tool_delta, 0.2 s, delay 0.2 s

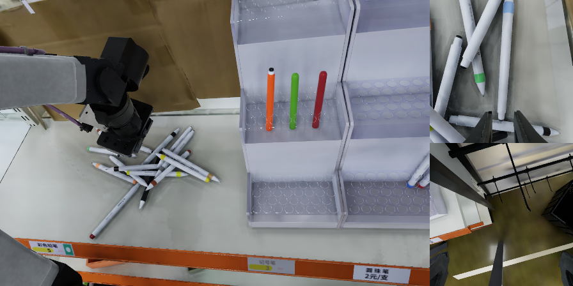R 415 248 66, 16 89 42, 92 2 -39, 90. L -253 503 379, -18 94 27, 40 -19 90, 17. Camera 550, -14 81 57, 98 18 0

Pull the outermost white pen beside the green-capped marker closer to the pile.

R500500500500500500500 L538497495503485533499
